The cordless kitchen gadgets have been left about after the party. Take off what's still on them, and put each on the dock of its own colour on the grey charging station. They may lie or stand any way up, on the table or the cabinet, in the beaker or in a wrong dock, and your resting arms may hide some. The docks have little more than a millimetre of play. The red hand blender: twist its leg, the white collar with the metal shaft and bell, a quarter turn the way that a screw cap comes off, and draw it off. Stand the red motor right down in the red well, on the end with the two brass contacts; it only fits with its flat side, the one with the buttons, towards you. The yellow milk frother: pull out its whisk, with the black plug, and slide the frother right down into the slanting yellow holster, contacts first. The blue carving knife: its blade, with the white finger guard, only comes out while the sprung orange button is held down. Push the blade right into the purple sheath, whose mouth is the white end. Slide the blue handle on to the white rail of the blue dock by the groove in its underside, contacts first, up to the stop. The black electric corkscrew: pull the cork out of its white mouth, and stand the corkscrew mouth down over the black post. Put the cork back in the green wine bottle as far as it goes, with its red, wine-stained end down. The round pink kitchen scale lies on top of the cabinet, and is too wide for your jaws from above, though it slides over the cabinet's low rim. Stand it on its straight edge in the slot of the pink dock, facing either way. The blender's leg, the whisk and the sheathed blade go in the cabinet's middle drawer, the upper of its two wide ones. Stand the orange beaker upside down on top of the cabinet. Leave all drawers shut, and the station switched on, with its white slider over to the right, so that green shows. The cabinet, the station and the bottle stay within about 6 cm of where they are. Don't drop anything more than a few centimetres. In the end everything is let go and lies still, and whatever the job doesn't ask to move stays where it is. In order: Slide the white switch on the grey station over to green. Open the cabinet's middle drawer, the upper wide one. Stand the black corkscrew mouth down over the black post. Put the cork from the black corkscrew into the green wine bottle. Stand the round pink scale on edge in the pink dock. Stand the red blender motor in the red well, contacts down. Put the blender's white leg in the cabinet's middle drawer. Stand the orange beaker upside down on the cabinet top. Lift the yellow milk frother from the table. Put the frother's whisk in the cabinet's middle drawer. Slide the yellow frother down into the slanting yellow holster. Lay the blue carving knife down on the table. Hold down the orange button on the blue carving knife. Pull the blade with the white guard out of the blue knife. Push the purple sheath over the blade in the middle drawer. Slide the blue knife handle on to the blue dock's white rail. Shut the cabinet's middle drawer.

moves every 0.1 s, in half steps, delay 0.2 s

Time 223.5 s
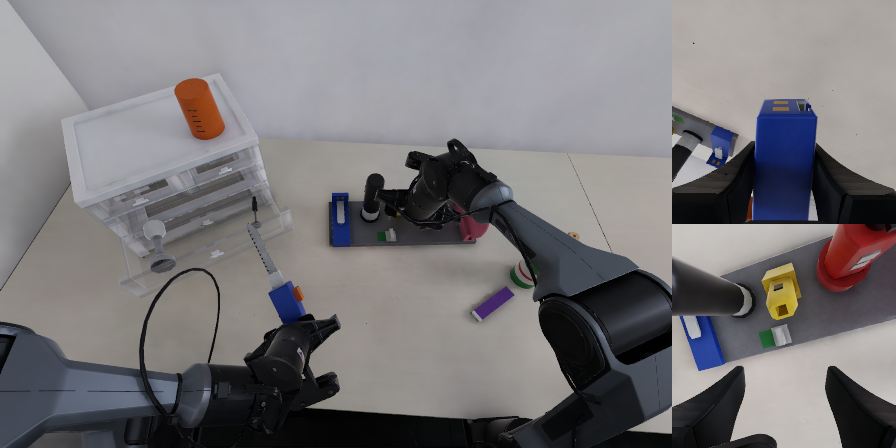C557 R540645344492597524594515469063 L487652293506579560408528472037

R454496454476532527500 L498486522528536514490
R454494454476534527500 L500486521530536513490
R455492456478534526500 L502488520530536513490
R454492454475534525500 L502488520530536513490
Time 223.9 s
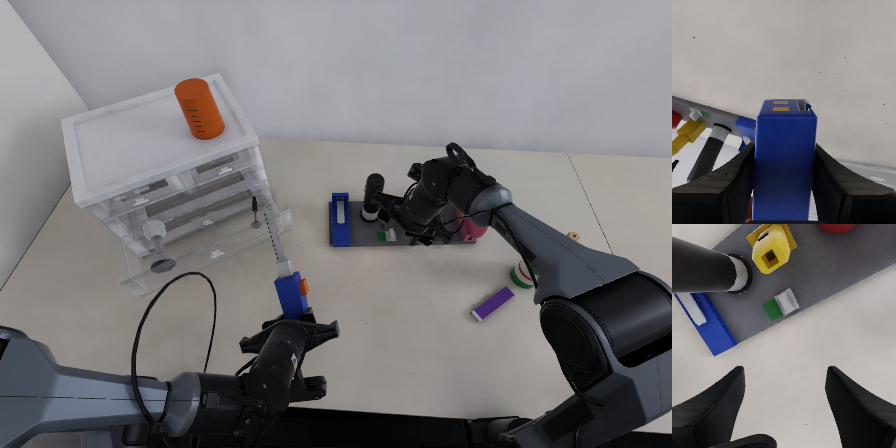C557 R535646337484598513584521449063 L487650297514570570403524496037

R455488456475532525500 L501488518527534512490
R455486456475532525500 L502488515525530512490
R457484455475534525500 L499492510516520507490
R455482456473534526500 L498496505509510504490
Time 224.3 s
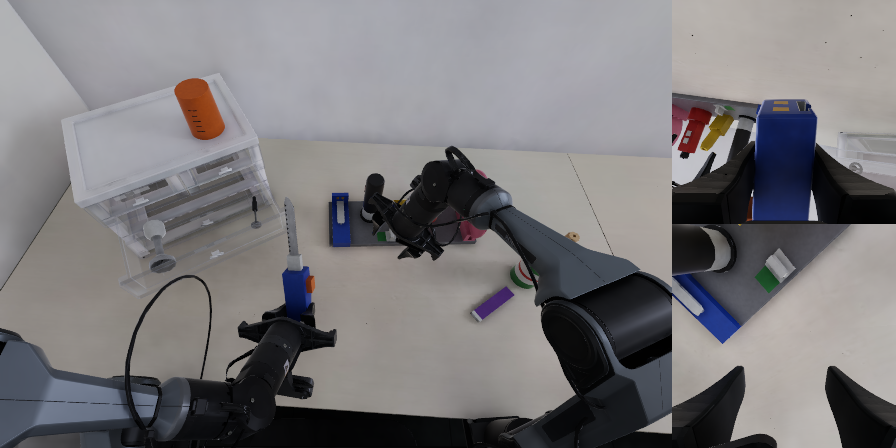C557 R530647331474597504569521431063 L488647299524560576403517517037

R456480458472534524500 L495500503
R455480461472532524500 L493504504
R457480464472534524500 L492504502
R458480466472534524500 L492504502
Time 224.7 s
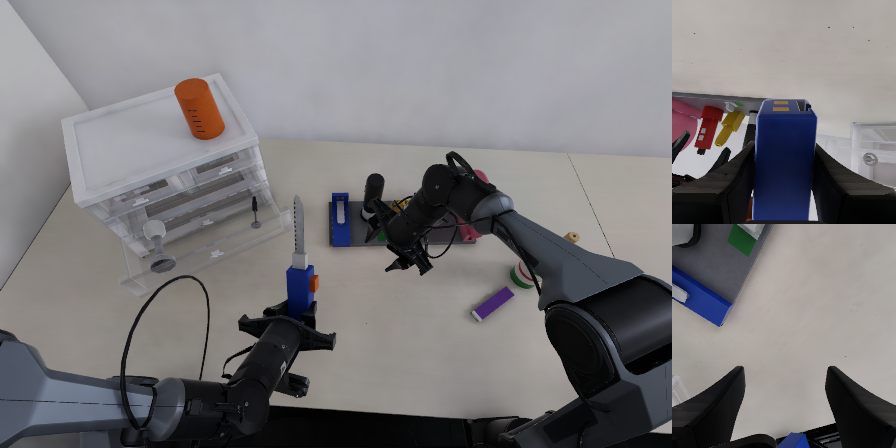C557 R524647325464593496552517416063 L489646300527558577404516522037

R459478468471534523500 L494504501
R458476469471532523500 L496502502
R456474470471532523500
R456472470470532524500
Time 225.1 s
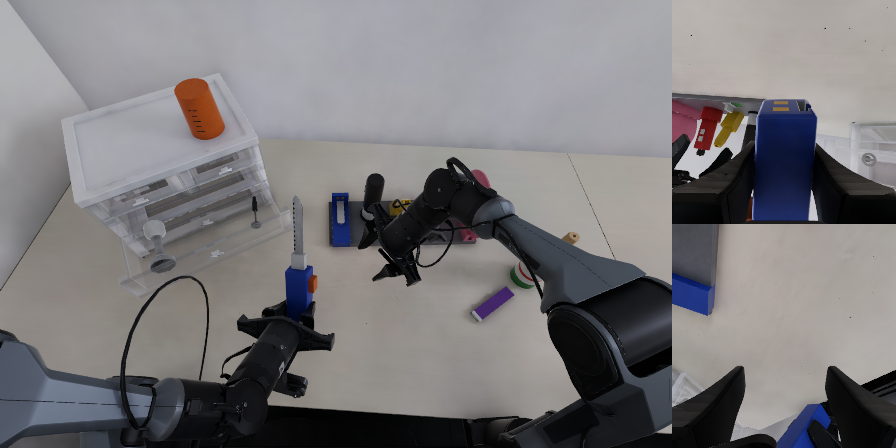C557 R519646320453588489534507406063 L488647300527558577404515522037

R456470470469532522500
R456468470469532522500
R456466470468532520500
R455464468468532520500
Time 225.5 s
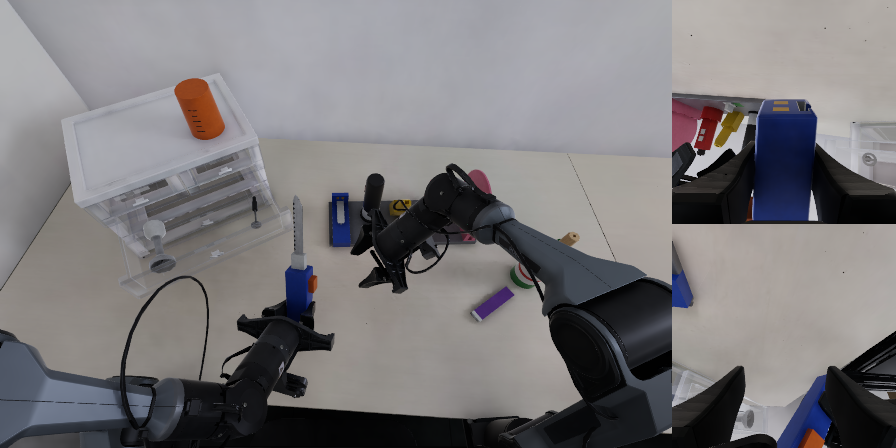C557 R514644316443581485516493402063 L488647300527558577404515523037

R453462469468532520500
R453460469468532520500
R454460471468530520500
R453458473468530520500
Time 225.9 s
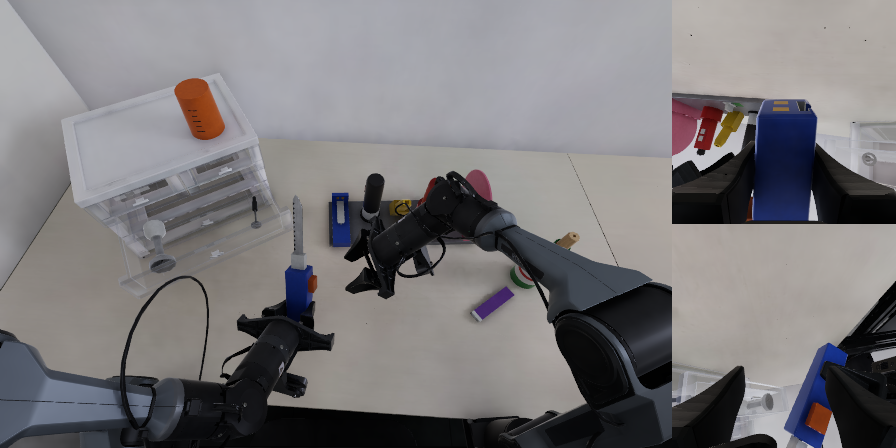C557 R509641311434573483499476403063 L488647300527558577404515523037

R455460477468532520500
R457462480469530519500
R465468487479522516500
R467472493483520514500
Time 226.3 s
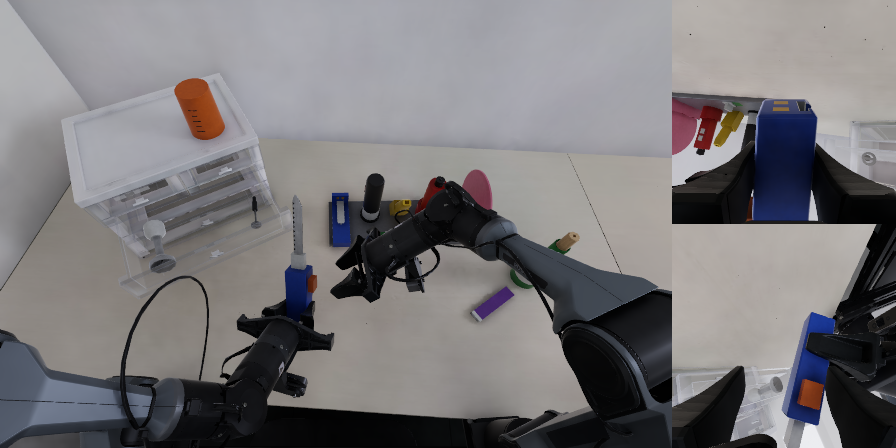C557 R503637307425564482486458410063 L488647300527558577404515523037

R470474496484518513500
R470474496482520512500
R473476497485516510500
R472480499485516510500
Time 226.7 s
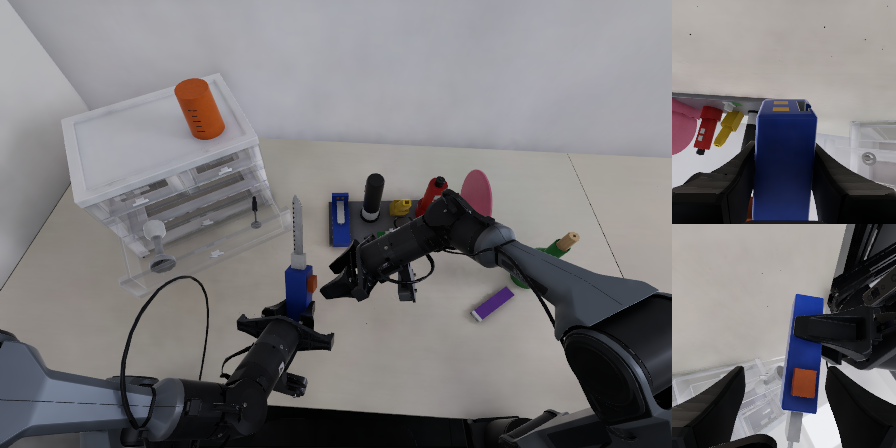C557 R500635306421559483479448417063 L488647300527558577404515523037

R473482501485516510500
R473484501483518511500
R478486501489512509500
R482488501494508506500
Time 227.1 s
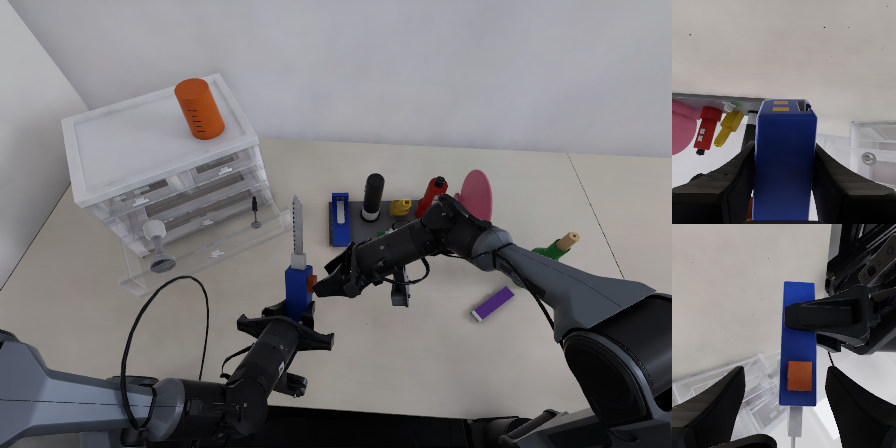C557 R497634306417554485475441423063 L488647300527558577404515523037

R488490502497504504500
R489492501
R489490501
R489490501
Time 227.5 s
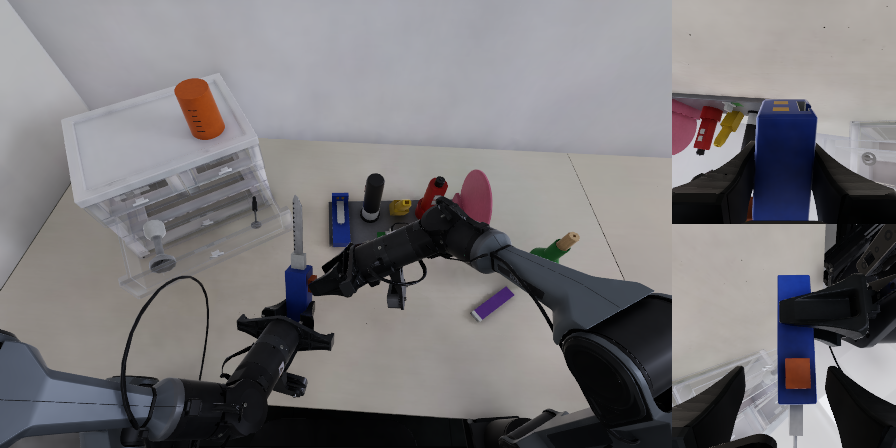C557 R496634306417554486474439425063 L488647300527558577404515523037

R491492500
R494494501
R496496502
hold
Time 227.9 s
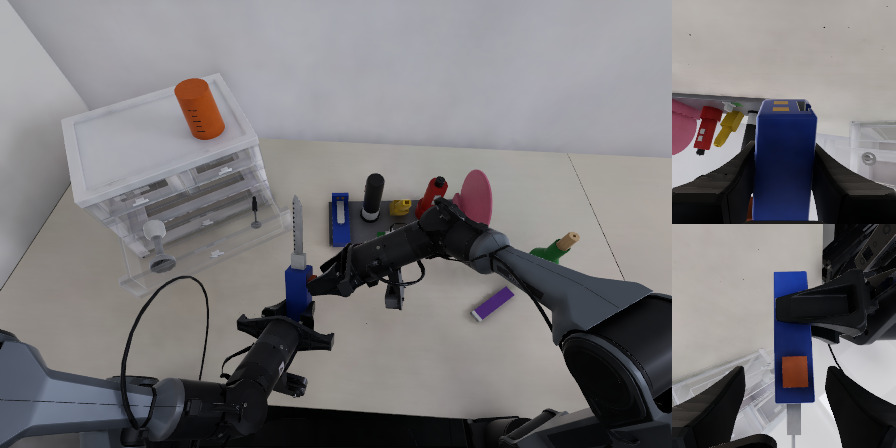C557 R495633306416552486474438426063 L488647300527558577404515523037

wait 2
R486506499496500502500
R474516498493502504500
R476514497493502504500
R477514499495500503500
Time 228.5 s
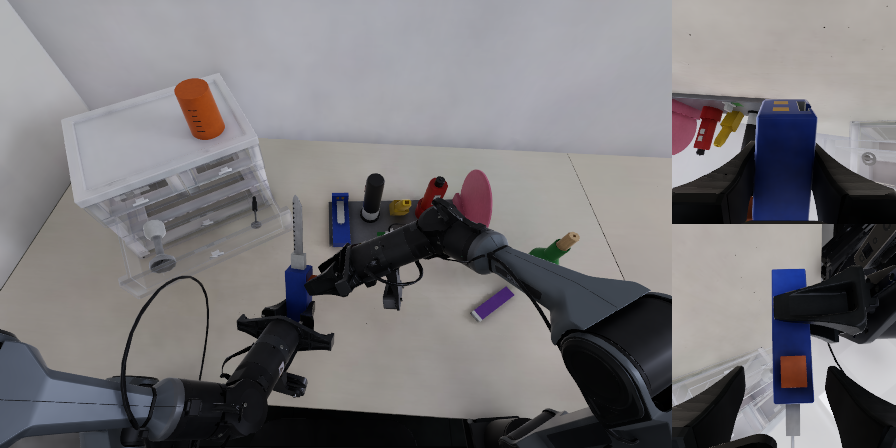C557 R493634306415551486474437427063 L488647300527558577404515523037

R478514498
R478514498498498501500
R483512498
R486508499
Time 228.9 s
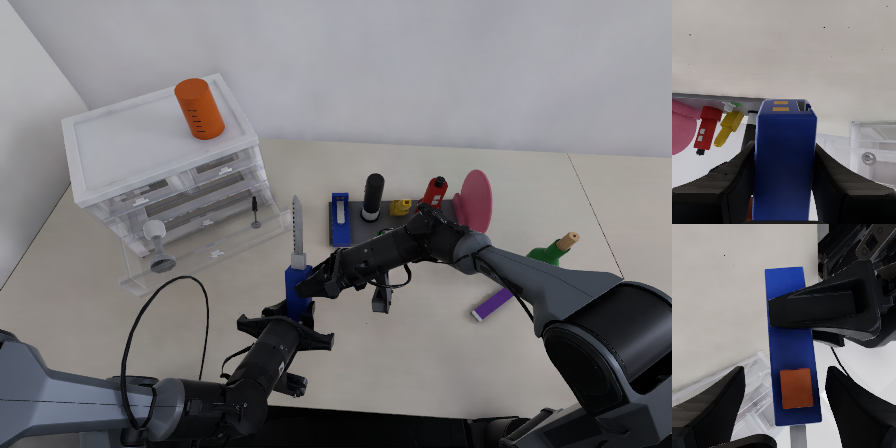C557 R489636305415550484474433430063 L488647300527558577404515523037

R486508499
R483508498
R483508498
R488506500
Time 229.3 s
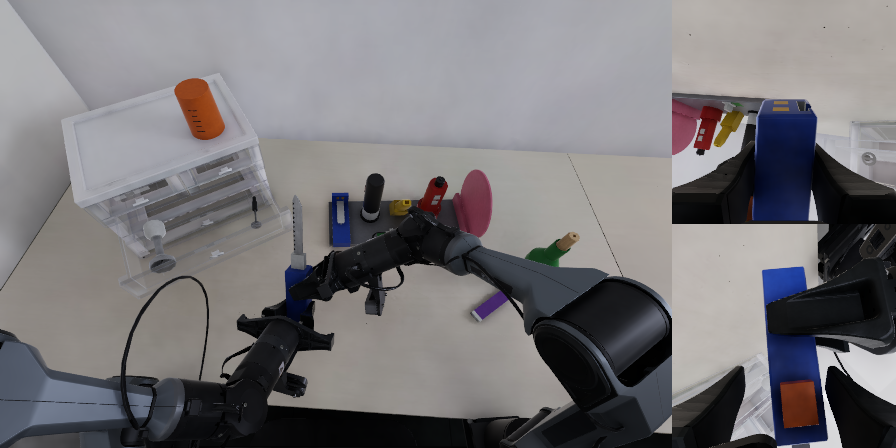C557 R487638305415550484474433431063 L488647300527558577404515523037

R494504501
hold
R498500501503500501460
R500500500503498501460
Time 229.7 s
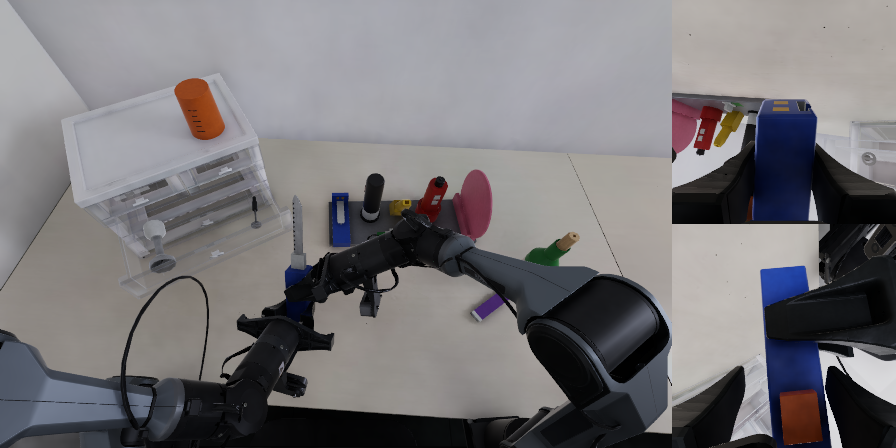C557 R486639305415550484474433431063 L488647300527558577404515523037

R500500500503498501460
R504502503500500500466 L502496499
R504502503500500500466 L502496499
R504502503500500500466 L502496499
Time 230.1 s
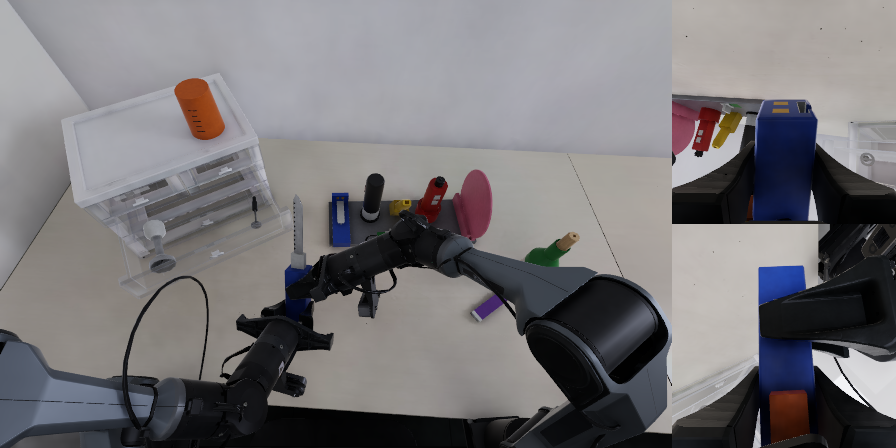C557 R485638304415550484475434429035 L488647300526558577404514522037

R504502503 L502496499
R504502503 L502496499
hold
hold
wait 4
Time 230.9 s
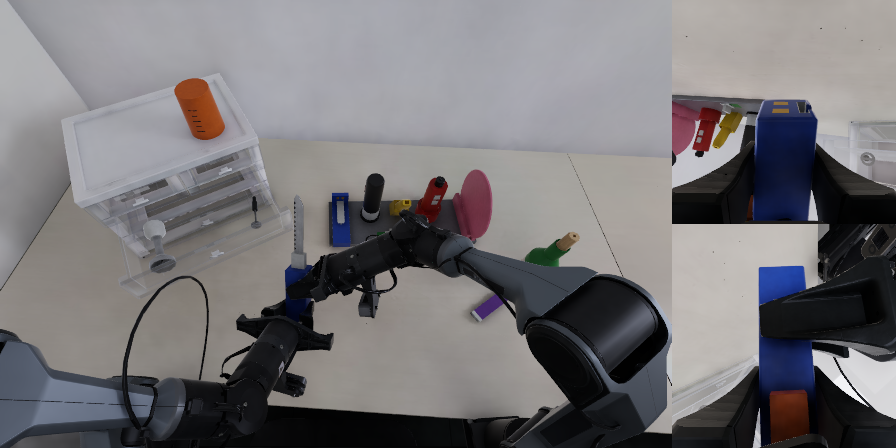C557 R485638304415549484475434429035 L488647300526558577404514523037

hold
R501502502 L502500499499500498522
R501500502 L502500499499500498522
L500500500499498498518
R493494492 L499506498
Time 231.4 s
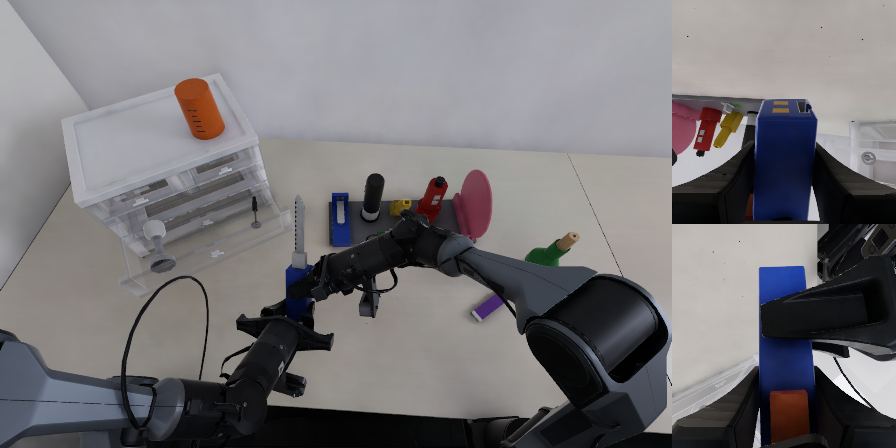C557 R486639306415550484474433430035 L488646300527557577404515523055

R491490487 L498498488
R492490490 L494490476
R495490491 L488480466
R497492495 L481474458
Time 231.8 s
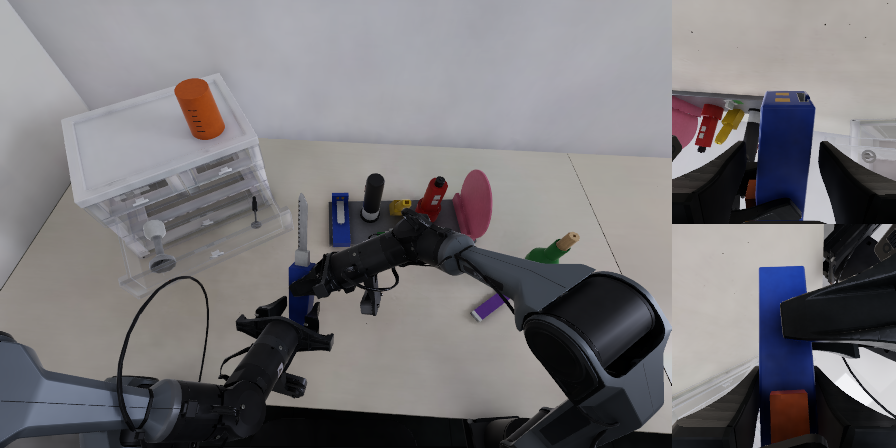C557 R486640306415550484474433430035 L488645299528557577404516523057

R496492497 L481476462
R497494499 L483482468
R507504501508494493490 L470490478493496508479
R516514505516488484490 L455496481488494511479
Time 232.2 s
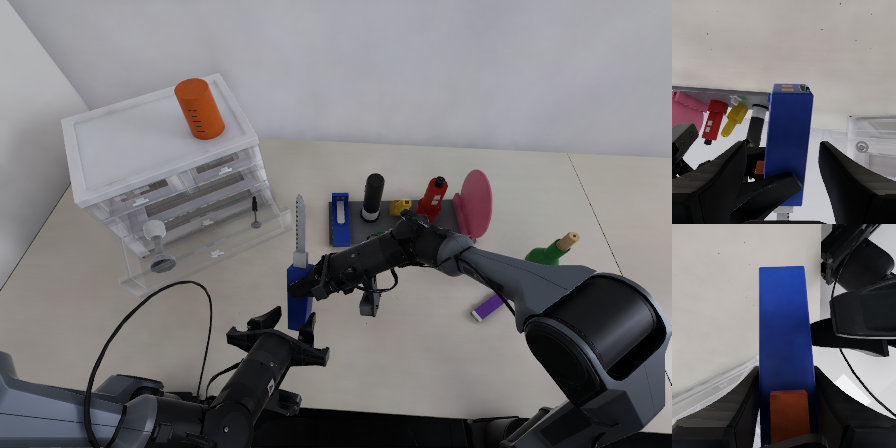C557 R485639305415550484474434430035 L486640292528557578404516523057

R523520505522484479490 L433504491481490515489
R526524506525482475490 L418512500475486516500
R521520505521486479490 L428516506478488514500
R523522504521484477490 L435530511476488518500
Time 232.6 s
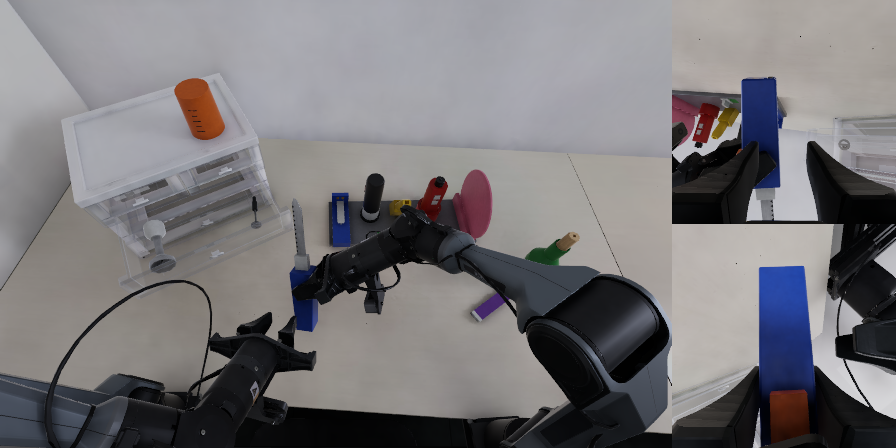C557 R489642305422559482475443421035 L478639290522564574403515517037

R525524504525482475490 L443538513472486520500
R529526507529480470490 L459548513464486522500
R532526508531478469490 L479552512461488521500
R534524511531478469490 L500546504459492516500
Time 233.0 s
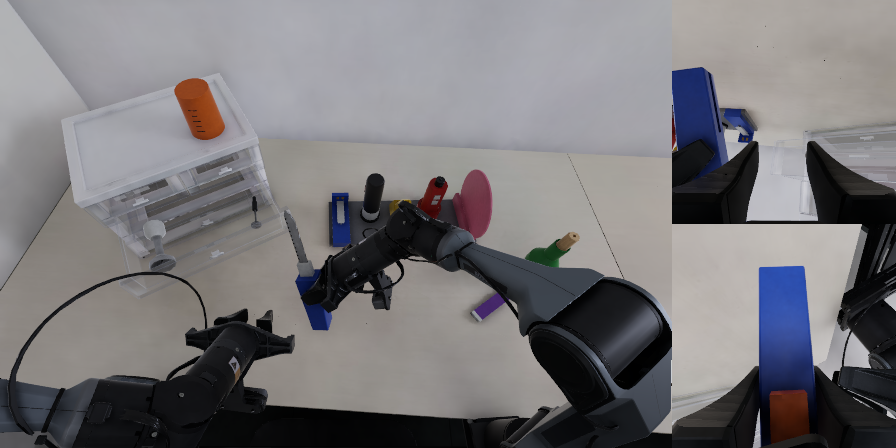C557 R493645304433572482478457413035 L468642294508575566400507505037

R536524516532478471490 L511540499457496510500
R538522523532476471490 L515532494455500505500
R539522529533476473490 L517528493454502500500
R542520534533474473490 L518524495456504499500
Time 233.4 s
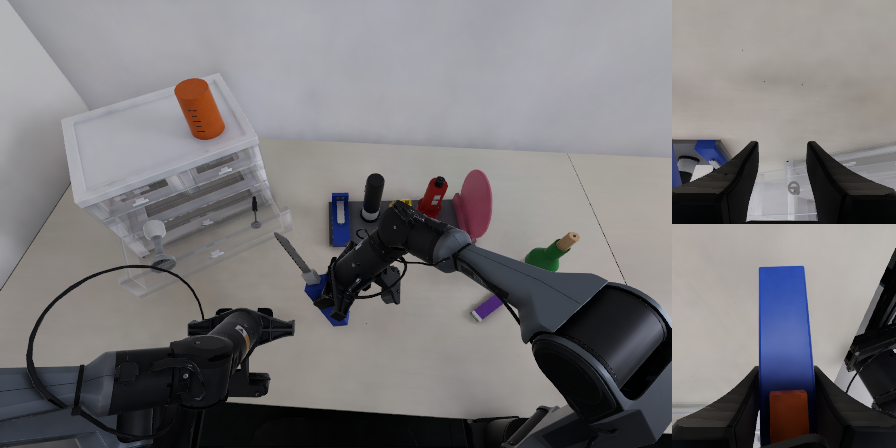C557 R498649305448584485486474404035 L467648295499588548400500498037

R544522538533472473490 L517520498461504496500
R545520539530470472490 L515516498473504497500
R546520541530470472490 L513512499486504496500
R544522542528468473490 L511510499494502497500
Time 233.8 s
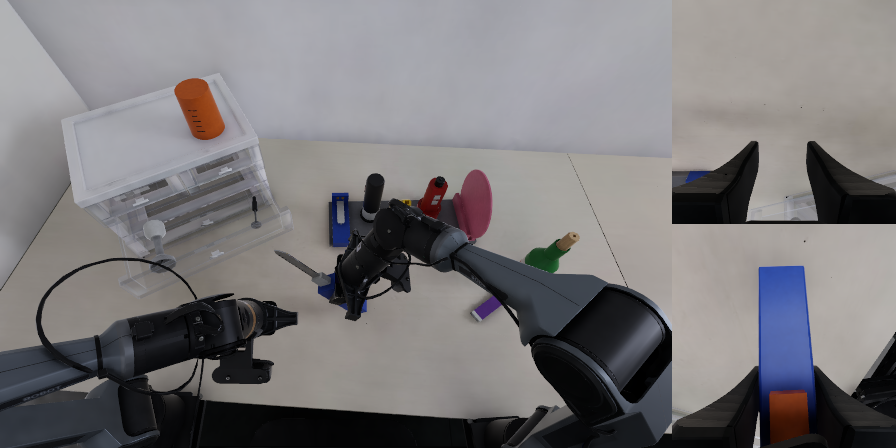C557 R506652309463593492498491400035 L467650295498596529400499499037

R546524541527466471490 L509508500
R540524540525464470490 L507508501
R537522539525462470490 L507508501
R529520536524460473490 L507506501
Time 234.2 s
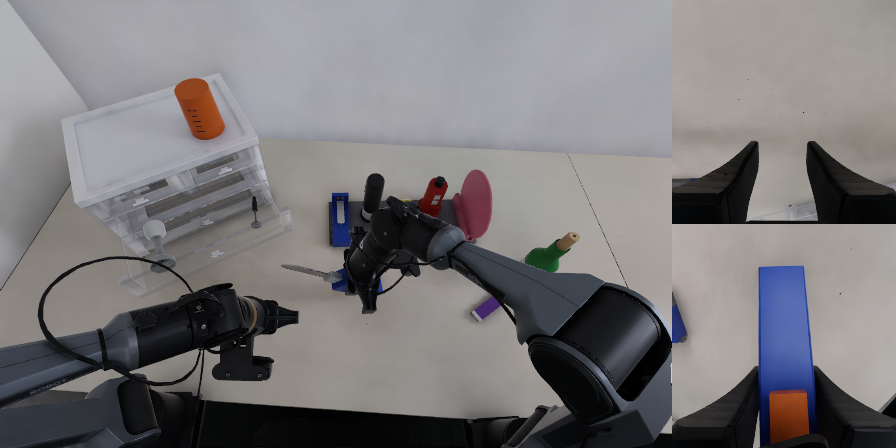C557 R512654314478598501514504401035 L468650294499596527400499500037

R525520532522460474490 L504504500
R514520526522458474490
R507520521520458475490
R498520517521456477490
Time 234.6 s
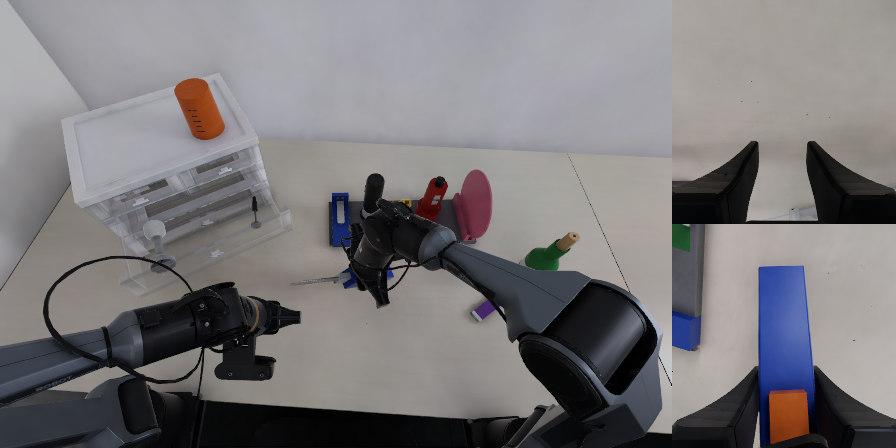C557 R517657318491599508535511407035 L469651294500596526400500500037

R491520516521454479490
R485520510522452481490
R482520505520452482490
R479522500517452481490
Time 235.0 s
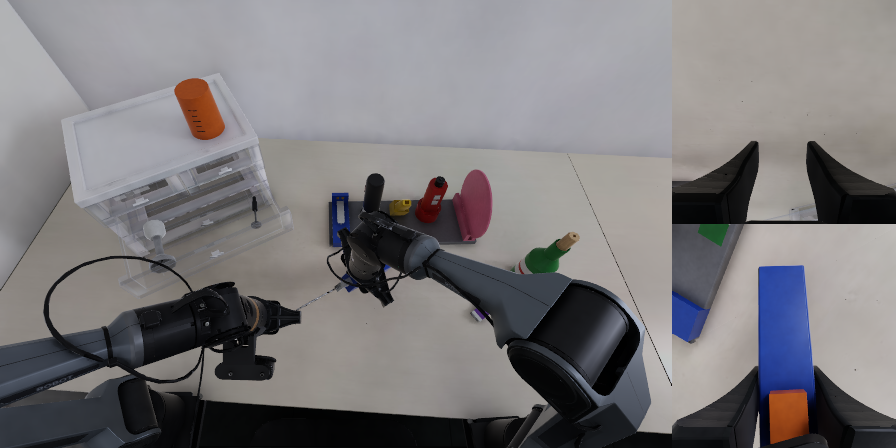C557 R516659319500598517557515419035 L469651294500596526400500500037

R477522496517452481490
R477520495517452481490
R476518493517452481490
R476516493517452481490
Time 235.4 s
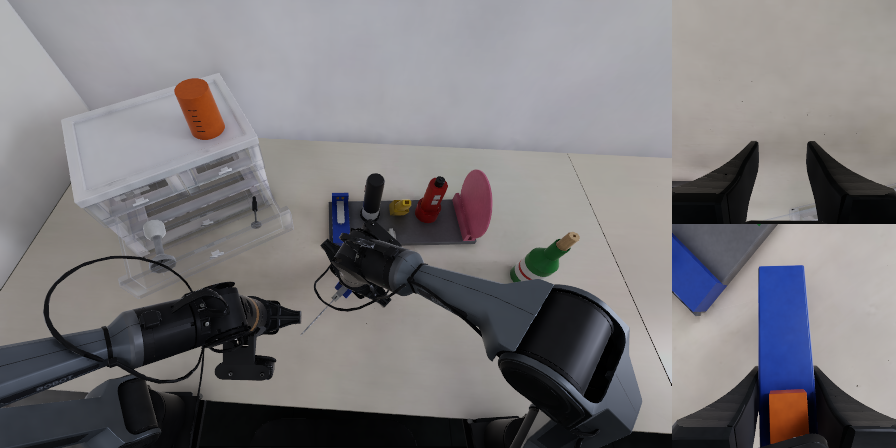C557 R512660318503596526576515436035 L469651294500596526400500500037

R475516491517450481490
R475516491517450481490
R475516491517450481490
R476514493516450480490
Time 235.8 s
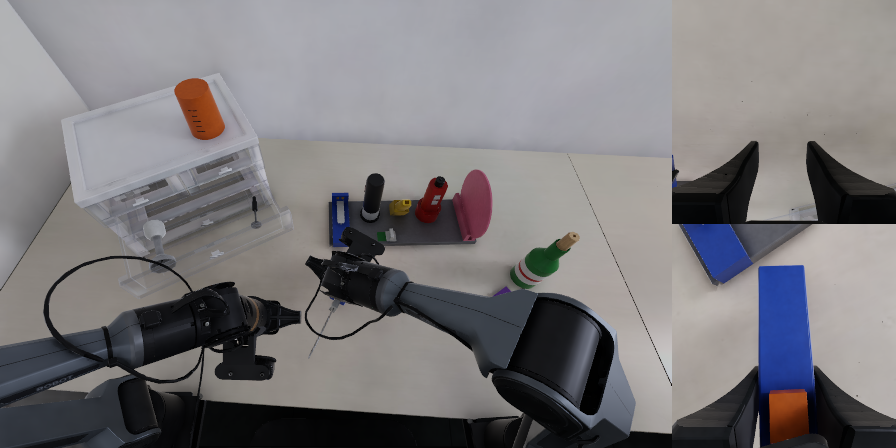C557 R508662316504593535590512458035 L469651294500596526400500500037

R476512493516450480490
R473516492516450480490
R473522492517452481490
R479540495513462486490
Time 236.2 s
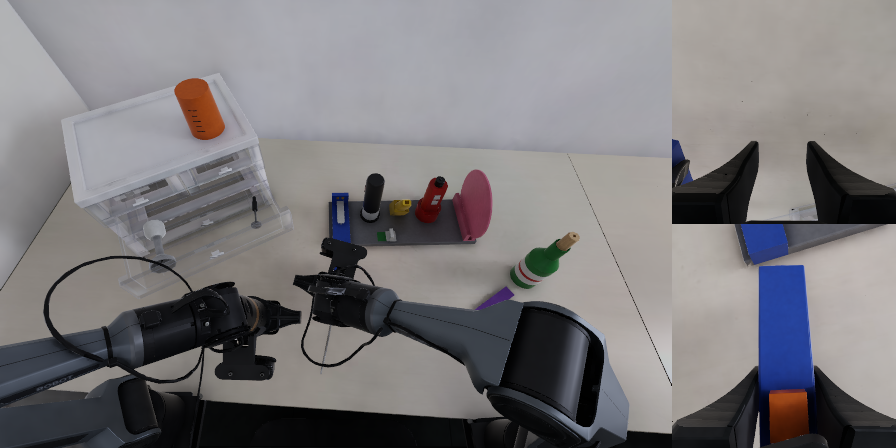C557 R504662314503590544598506482035 L469651294500596526400500500037

R486556499509472488490
R491554500505484493490
R496546500503492496490
R498536501501494497490
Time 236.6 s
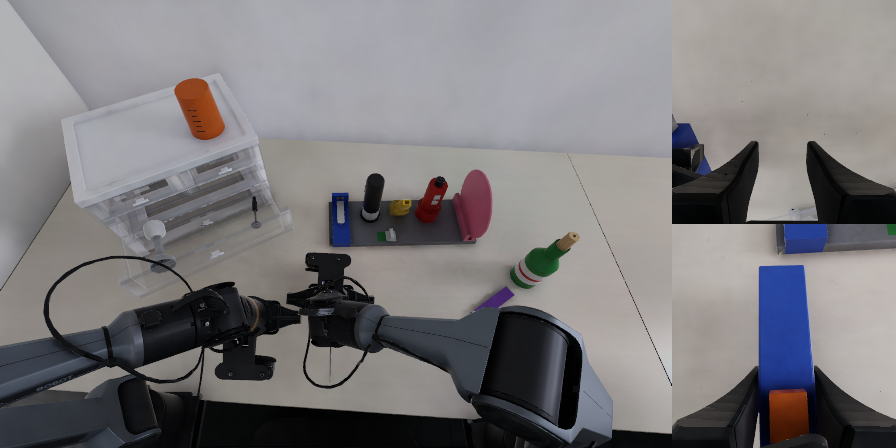C557 R501668313501587549600501498035 L469651294500596526400500500037

R500532500
R500524500
R500518500
R500512500
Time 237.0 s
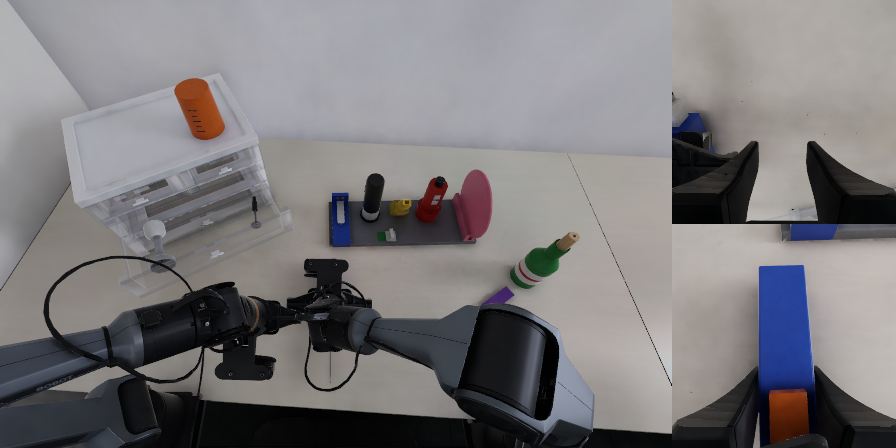C557 R501672313500587549600500498035 L469651294500596526400500500037

R500512500
R502512499499496498518
R500510500499496498518
R502508499499496498515
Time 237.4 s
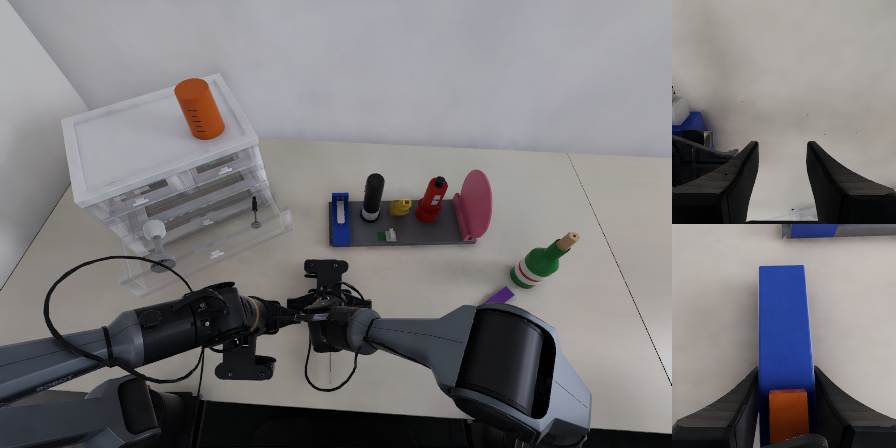C557 R501673313500587549600500499036 L469651294500596526400500500037

R502508499
R504508498
R504506498
hold
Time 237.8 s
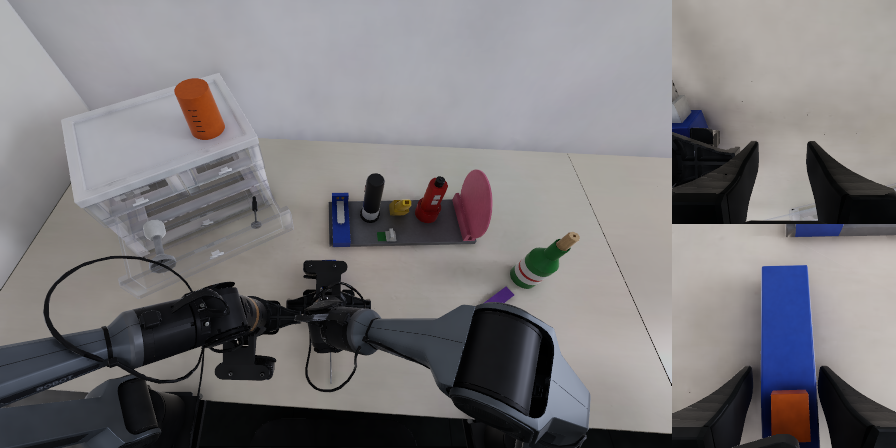C557 R500673313500587549600500500051 L469651294500596526400500500037

hold
hold
R501484493
R501470486
R503452480
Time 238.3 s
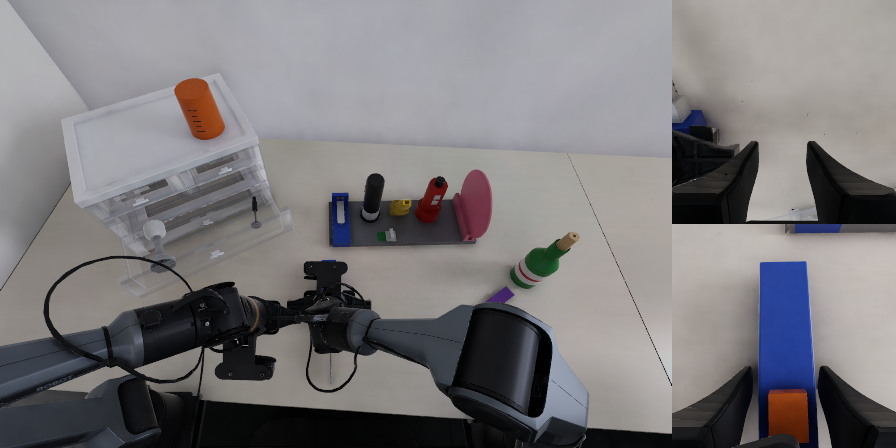C557 R501674313500587549600500501051 L469651294500596526400500500037

R504442475
R505454479
R504458486
R502458492
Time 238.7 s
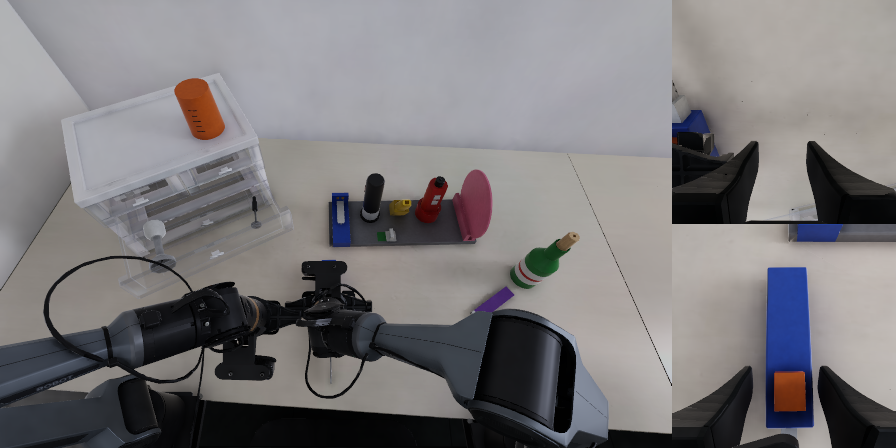C557 R500667310499587549600500502051 L469651294500596526400500500037

R501456493
R499458494
R498466496
R498470496
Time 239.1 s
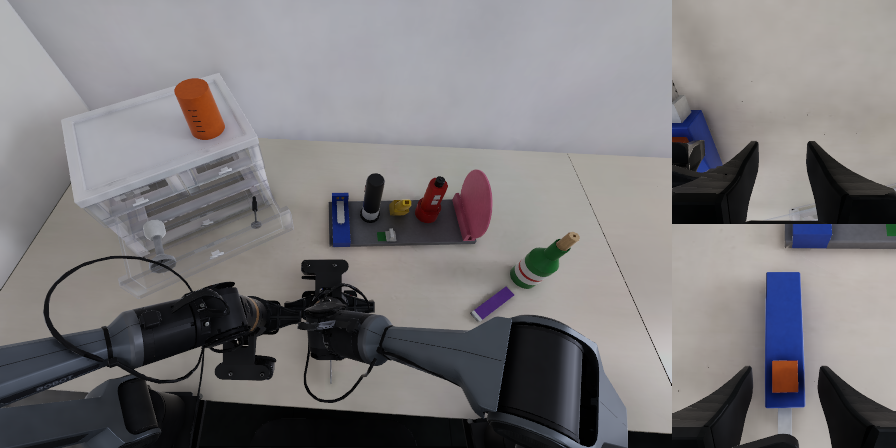C557 R501662309500587549600499502051 L469651294500596526400500500037

R497470499
R497470499
R497468499
R499472498
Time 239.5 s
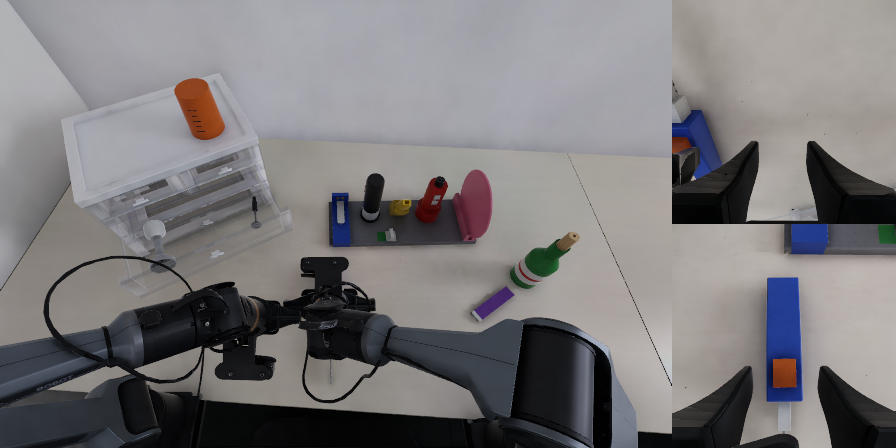C557 R501659308500587549600499501051 L469651294500596526400500500037

R499478498
R499484498
R496486497
R496486497
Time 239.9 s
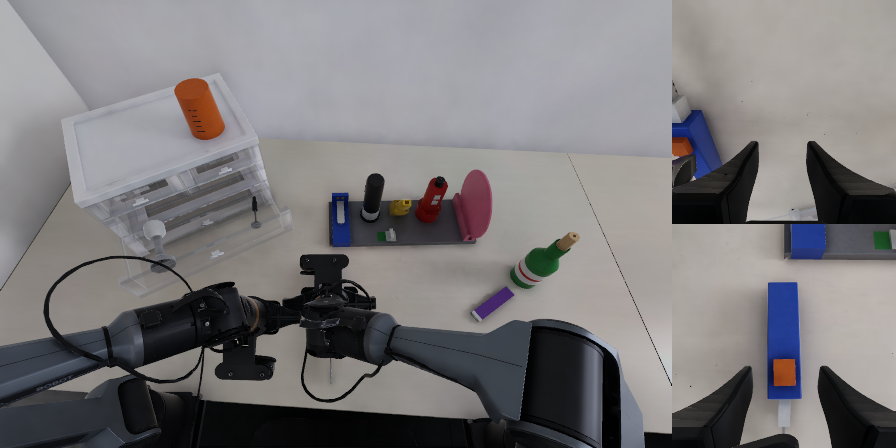C557 R501658308500587549600499501051 L469651294500596526400500500037

R497486499
R499490498
R499494498
hold
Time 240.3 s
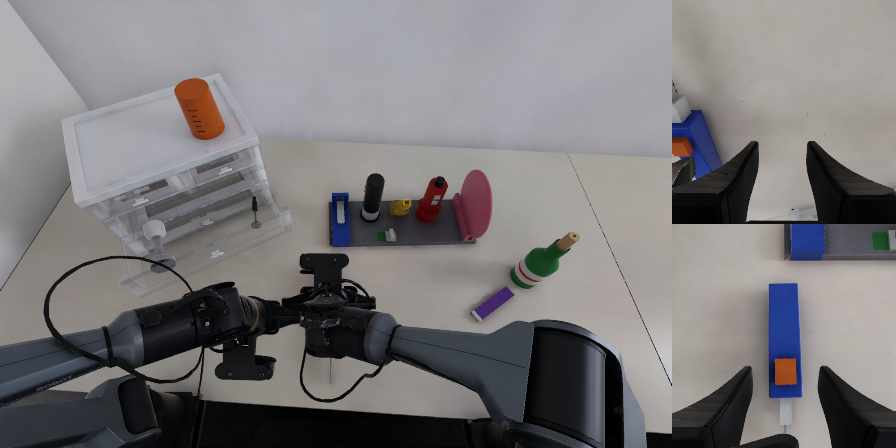C557 R501656308500587549600500501051 L469651294500596526400500500037

hold
hold
hold
R511502499488500500460
R523504496476498497460
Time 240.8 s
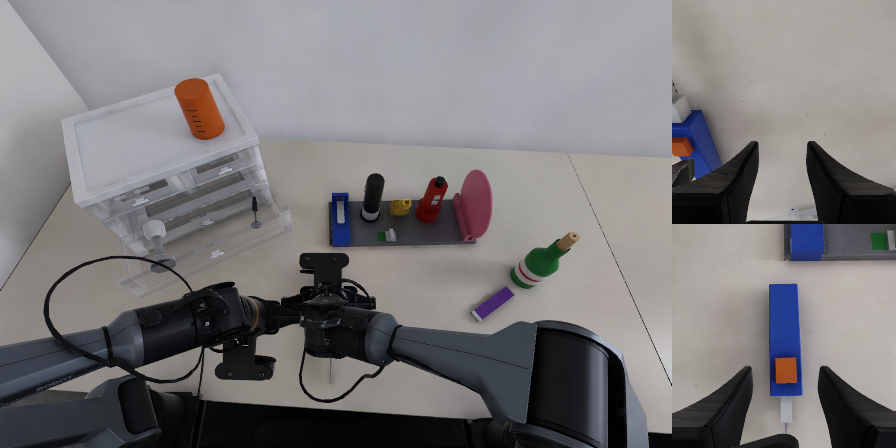C557 R501656308500587549600500500051 L469651294500596526400500500037

R531508485461496496463
R533512473456496495482
R528520459452492497500
R524524452452490499500
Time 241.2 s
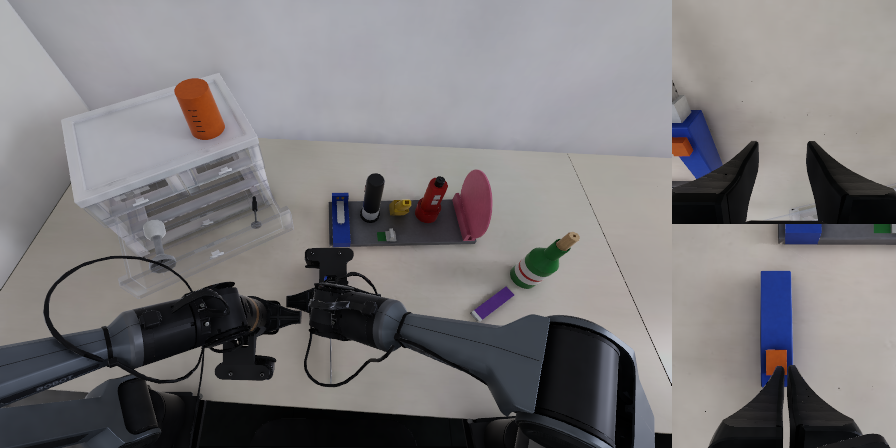C557 R504657306501594533600498502000 L469651294500596526400500500037

R519526455455486506500
R515528460457482512500
R512524473462480519500
R509518484468478525500
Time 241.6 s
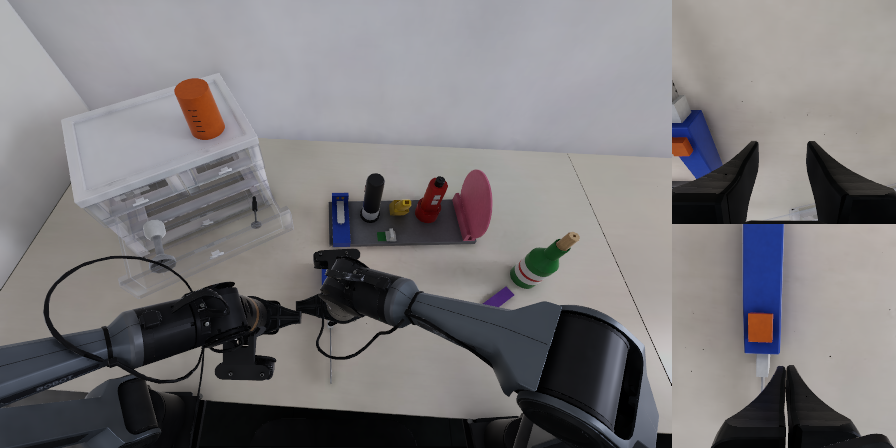C557 R507660299498600508600502509000 L469651294500596526400500500037

R501502502474480532500
R494490515483480539500
R484482529487484543500 L518506499
R477478538491486546500 L537510500
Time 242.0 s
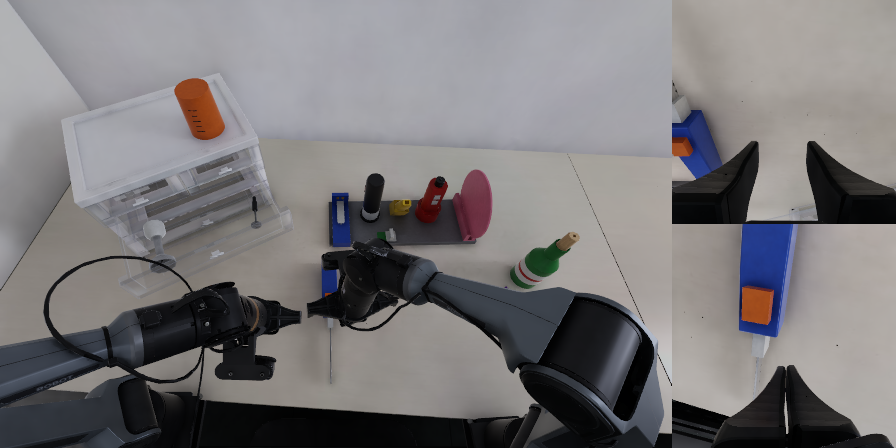C557 R508661298482598490596519519000 L469651294500596526400500500037

R474480540495488544500 L564516499
R472482541495488541500 L580520499
R475488534498492533500 L572518499
R480494525497494527500 L574520498505500497500
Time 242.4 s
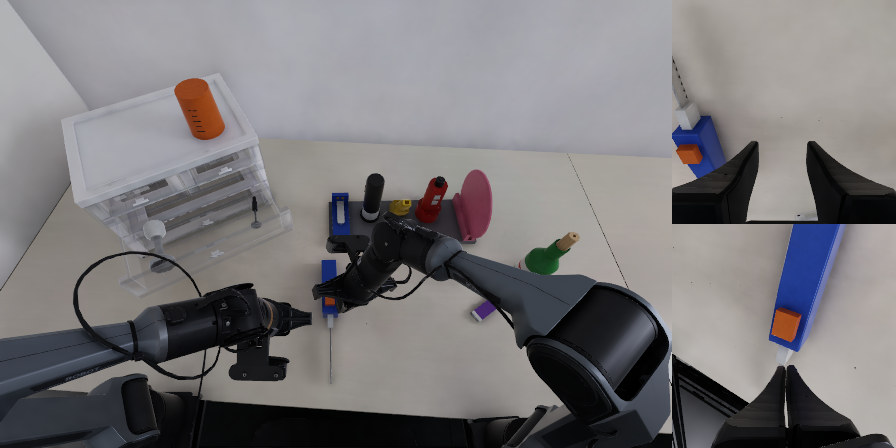C557 R504656304459590484586544525000 L476654294499597525400499499037

R481498520496494523500 L578522496
R483500519495494521500 L575520495504498495500
R489502513496496514500 L568516495
R495504507498500508500 L558514493502500499500
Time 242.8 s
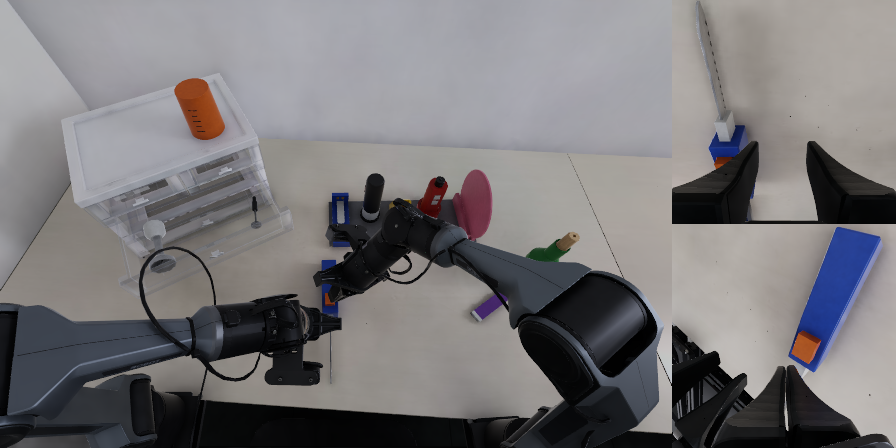C557 R501655307448583481578556528000 L488658293499597526400500498037

R500506504 L549510494
R502508504 L540508494
R504510503 L532506496
R504510503 L520502498
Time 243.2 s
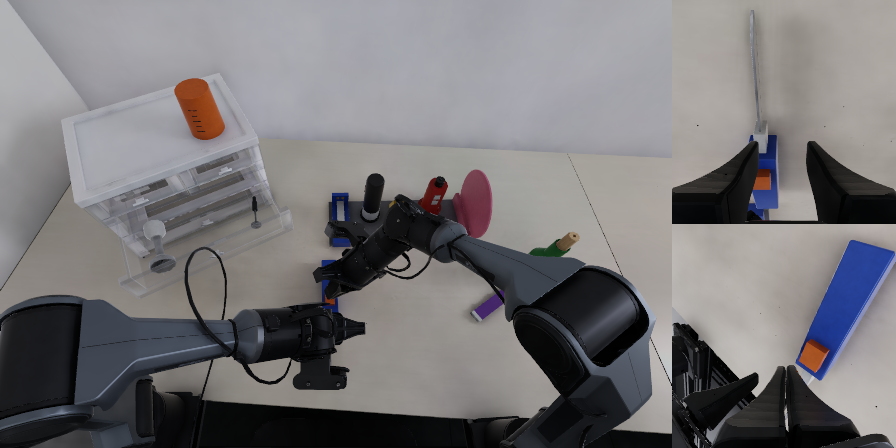C557 R500654308445581480576559529000 L497661292500597526400501498037

R503508501 L514500504503500501500
R503508501 L512500509
R502506499 L511500512
R503504501 L510502515501498502500
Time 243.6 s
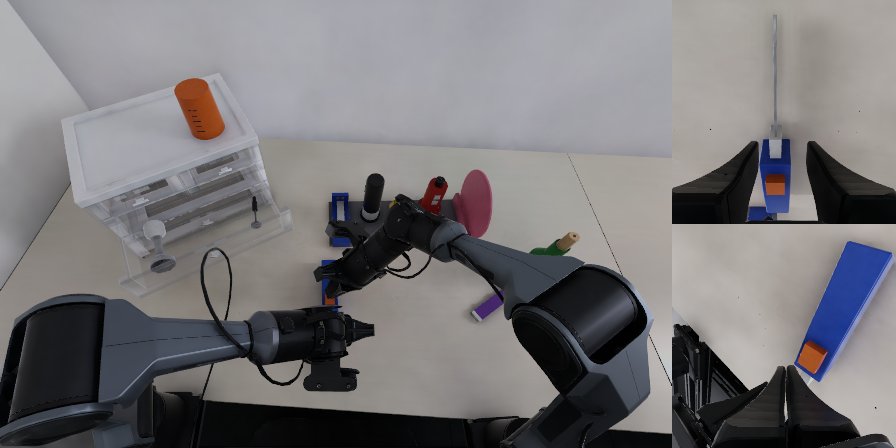C557 R500655308445581480576559528000 L500662292500597526400501498037

L510500518
L505500513
L499498507
L497498504
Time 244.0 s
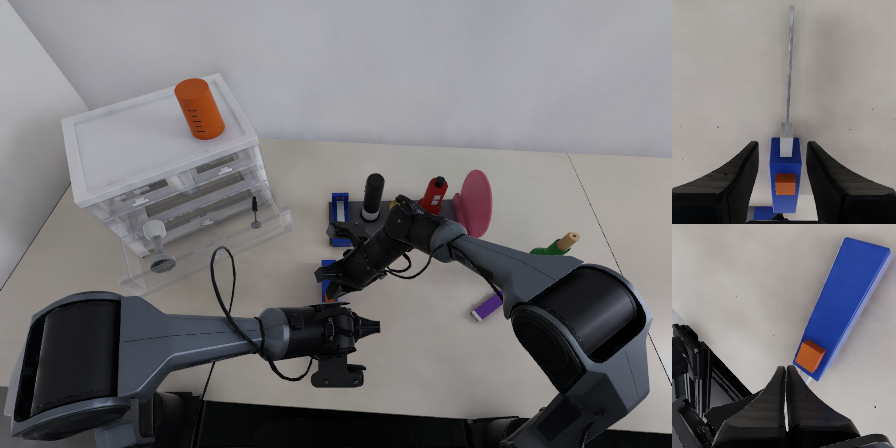C557 R501655308445581479576559527000 L503662294500597526400501497037

L497498504
L497498504
L497498504
L496498502
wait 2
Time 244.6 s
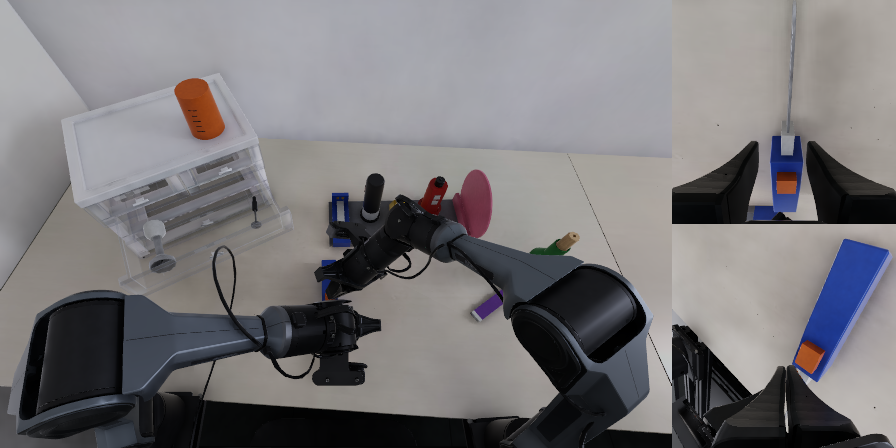C557 R501655308445581480576559528000 L502662294500597526400500497037

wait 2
R499518498 L496516509
R496534497501498497500 L493534516
R496538497 L493546516
R495534498 L495550512
